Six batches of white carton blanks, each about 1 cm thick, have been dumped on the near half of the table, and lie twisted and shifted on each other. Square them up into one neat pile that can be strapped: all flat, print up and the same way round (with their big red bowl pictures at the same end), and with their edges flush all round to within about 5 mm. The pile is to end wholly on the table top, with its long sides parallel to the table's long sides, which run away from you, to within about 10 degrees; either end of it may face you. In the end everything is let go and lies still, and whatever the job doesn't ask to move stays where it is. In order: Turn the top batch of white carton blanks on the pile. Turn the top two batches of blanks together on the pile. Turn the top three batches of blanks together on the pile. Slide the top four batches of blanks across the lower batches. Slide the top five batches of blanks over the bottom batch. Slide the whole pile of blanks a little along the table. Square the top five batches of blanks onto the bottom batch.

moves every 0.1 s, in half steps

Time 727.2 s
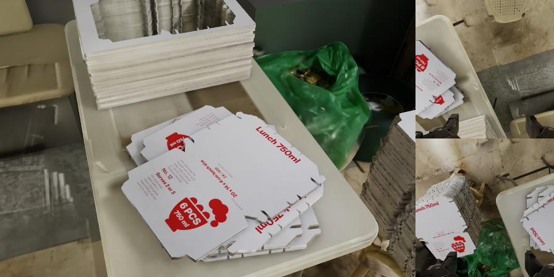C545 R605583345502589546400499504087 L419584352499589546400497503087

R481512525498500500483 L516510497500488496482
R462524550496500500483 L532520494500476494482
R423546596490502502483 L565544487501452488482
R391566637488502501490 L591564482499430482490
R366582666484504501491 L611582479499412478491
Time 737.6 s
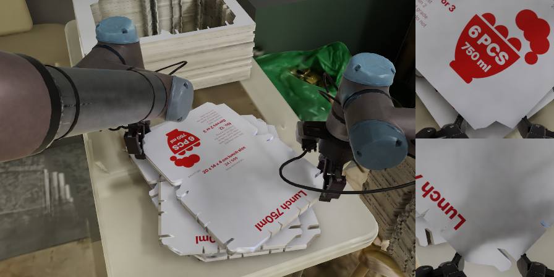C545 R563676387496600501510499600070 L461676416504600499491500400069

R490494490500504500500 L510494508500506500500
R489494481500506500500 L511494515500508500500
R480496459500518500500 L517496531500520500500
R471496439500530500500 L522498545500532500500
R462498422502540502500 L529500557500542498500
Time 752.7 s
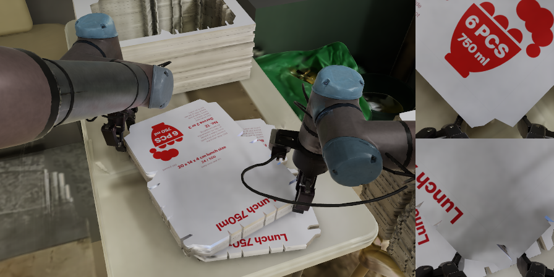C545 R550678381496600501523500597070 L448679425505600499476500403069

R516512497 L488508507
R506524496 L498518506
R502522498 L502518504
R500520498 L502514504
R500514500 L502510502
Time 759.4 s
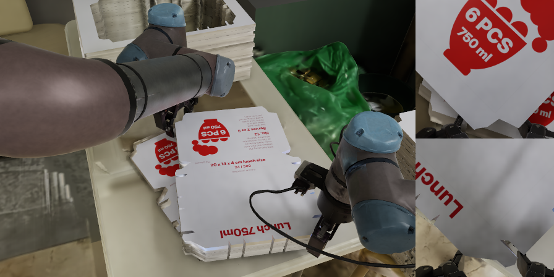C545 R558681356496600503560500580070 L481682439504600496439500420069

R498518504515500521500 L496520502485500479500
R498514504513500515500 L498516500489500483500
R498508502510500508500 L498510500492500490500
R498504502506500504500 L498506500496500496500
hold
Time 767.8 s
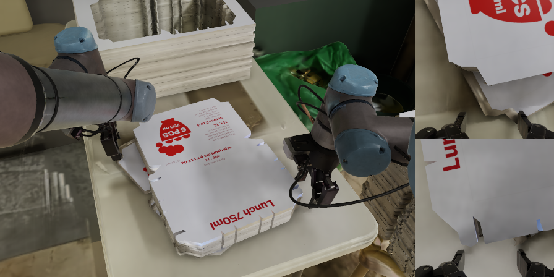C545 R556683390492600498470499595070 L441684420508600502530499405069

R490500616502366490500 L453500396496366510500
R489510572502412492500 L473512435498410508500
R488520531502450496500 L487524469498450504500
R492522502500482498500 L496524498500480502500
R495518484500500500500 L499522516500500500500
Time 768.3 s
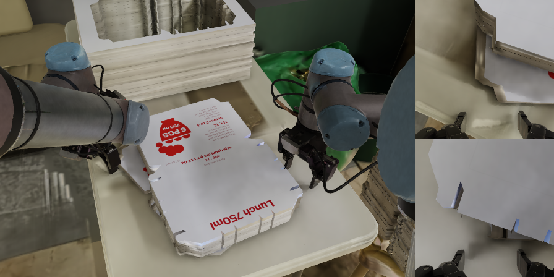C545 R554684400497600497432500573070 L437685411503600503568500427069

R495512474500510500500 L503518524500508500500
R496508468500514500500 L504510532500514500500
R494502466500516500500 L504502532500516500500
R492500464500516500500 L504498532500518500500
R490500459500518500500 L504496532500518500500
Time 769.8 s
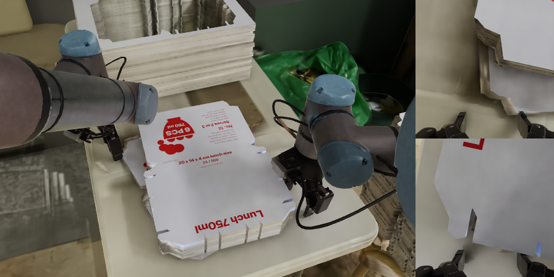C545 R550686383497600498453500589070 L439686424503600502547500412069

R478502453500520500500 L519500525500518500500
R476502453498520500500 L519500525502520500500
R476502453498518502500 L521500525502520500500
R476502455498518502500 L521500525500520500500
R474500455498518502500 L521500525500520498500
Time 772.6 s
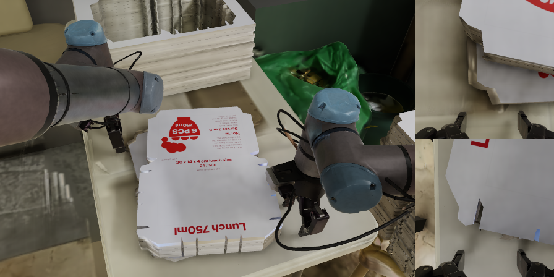C545 R547683369495600498477500597070 L444683429506600501524500403069

R458502408501644514500 L590504586499644486500
R439502401503666516500 L618504596497666484500
R428504422503652516500 L623502572497652484500
R420506446505634514500 L620502546495632486500
R431510475503592512500 L593502516497586488500
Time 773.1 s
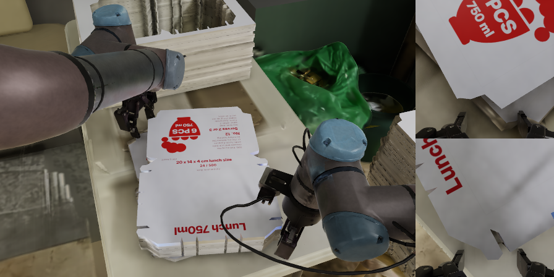C545 R539683358489599507549500587070 L459683440511599493451500413069

R448512498504550510500 L568502495496546492500
R464508508504522508500 L545504486496520494500
R475506511504506506500 L529504485496508496500
R480502503504512504500 L522508491496512498500
R480496497502520502500 L520512499496522500500
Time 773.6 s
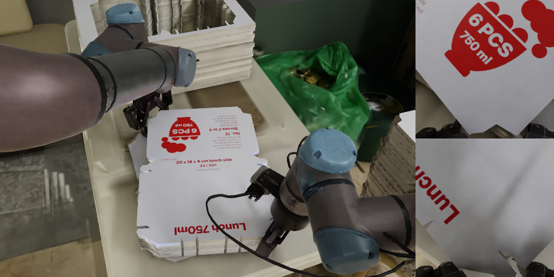C545 R533684358487599511563500578070 L465683440513599490438500422069

R486498497502516500500 L514510499498516500500
R492498500502506500500 L510508498498508500500
R496498502 L506506496
R498500502 L506506496
R498500502 L506506496
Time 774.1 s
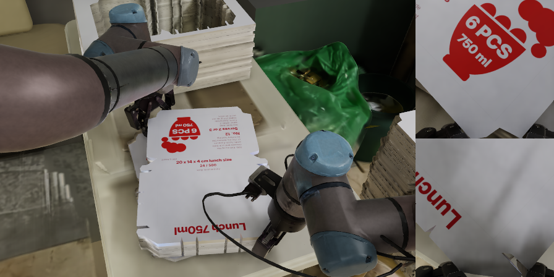C545 R532684358487599511566500575070 L466684440513599489435500424069

L506506496
L506504496
L506504496
L506504496
L506504496
R496498506 L508506494
R496498510 L510506490
R496492510502498502500 L510502490
R495488512 L510496492
R495486512 L510492492
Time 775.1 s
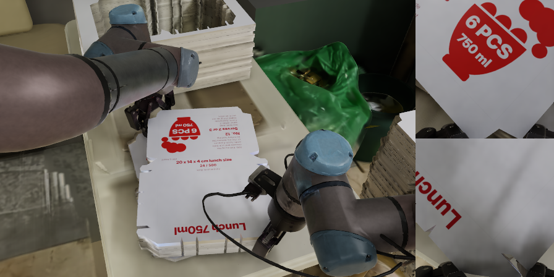C545 R532684358487599511565500576071 L466684440512599490435500424069

R493484512 L510490494498500498500
R493486512 L510490494
R493486512 L510492494
R493488512 L512492497
R493488512 L512492497
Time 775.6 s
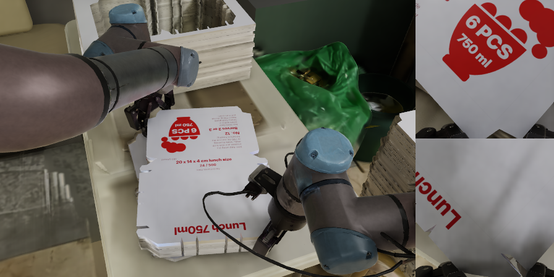C545 R532683358487599511565500576071 L466683439512599489435500424069

R493490512 L512494497
R493490512 L512494497
R493490512 L512494497
R493490512 L512494497
R495492514504498502500 L506494494500498498500
R497492518504494502500 L500494492500496498500
R501492526504490502500 L490494490500490498500
R502494532504486502500 L481496487498486498500
R502494538504482502500 L473496483498482498500
R504492542504480502500 L469496482498480498500
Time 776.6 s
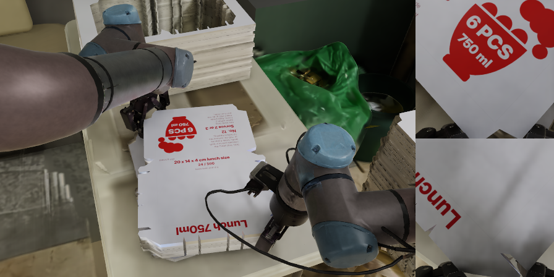C545 R533683360487599510561500579071 L463683438513599490440500420069

R504492546504478502500 L467494480498480498500
R504492548502478502500 L465494480500480498500
R502492548502478502500 L465494478500480498500
R502494548502478502500 L467494478500480498500
R502494546502478502500 L469494478500480498500
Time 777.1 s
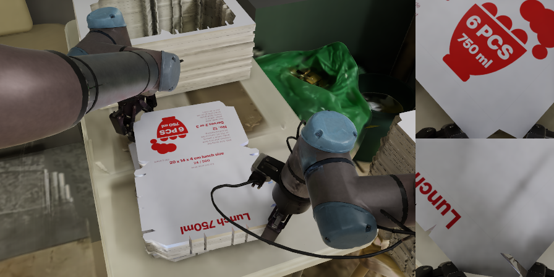C545 R535683366486599509553500585071 L457683436514599492448500415069

R500494546504480502500 L473494479500480498500
R498494538504482502500 L479496481498484496500
R496496532504486502500 L487496485498488496500
R495496524502490502500 L494496490498492496500
R495496518502494502500 L502496492
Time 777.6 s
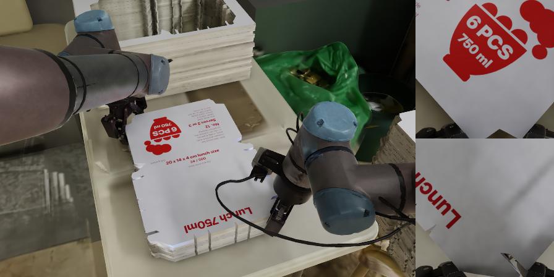C545 R536683371485599508545500590071 L451683434515599493456500410069

R495496514 L508494494
R494496510 L510494496
R494494508 L512494497
R494494508 L512494499
R494494508 L512494499
R494494508 L512496499
R492496508 L510500498
R490498510 L510504500
R494502506 L506508500
R496506502500500500500 L502512502498502500500
R512502493 L486510509500502502500
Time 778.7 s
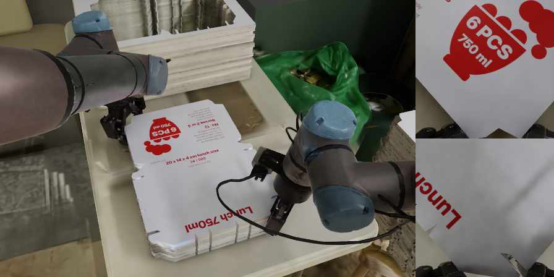C545 R536683371485599507544500590071 L451683434515599493457500410069

R529500483498502496500 L469504519
R529486483 L469488519502502504500
R527476483 L471472517
R519442487 L481436511
R512410491 L488402507
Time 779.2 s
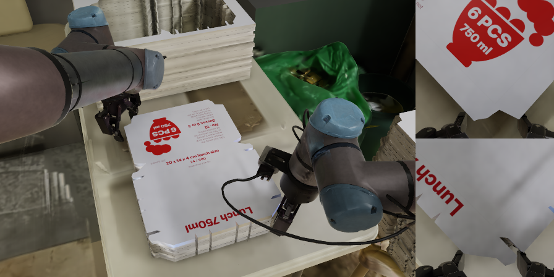C545 R539680369486599507544500590070 L447680436514599493456500410069

R514372491 L486362507
R518342491 L484338507
R521336487 L480336509
R523340485 L475340511
R521370487 L480372509
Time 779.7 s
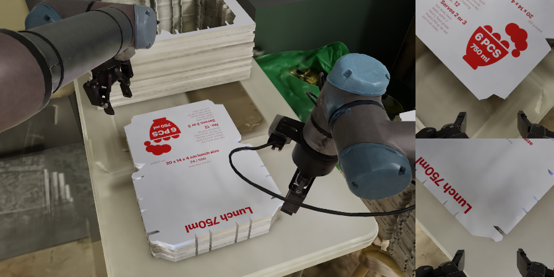C545 R542658368486599507545500590070 L445658437513599493456500410069

R517400489 L484400507
R510434492 L490434504
R506462496 L494460502
R502480498 L496478502
R500490498 L498488500
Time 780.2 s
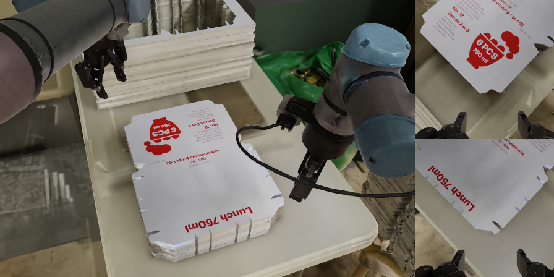C545 R543648367487599507545500590070 L443648438513599493456500410069

R500496500 L500494500
hold
hold
hold
hold
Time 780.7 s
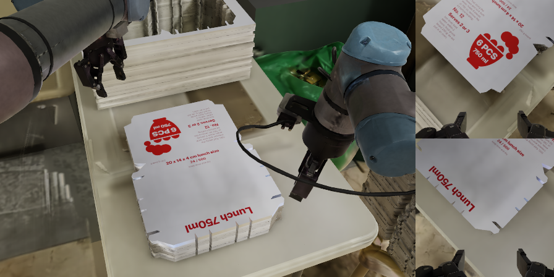C545 R543648367486599507545500590070 L443648438513599493456500410069

hold
hold
hold
hold
hold
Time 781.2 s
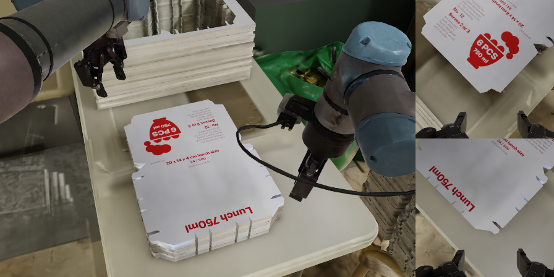C545 R543648367486599507545500590070 L443648438513599493456500410069

hold
hold
hold
hold
hold
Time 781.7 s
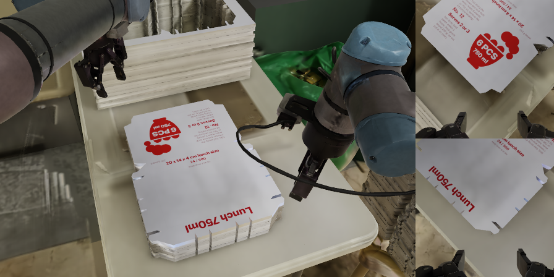C545 R543648367486599507545500590070 L443648438513599493456500410069

done
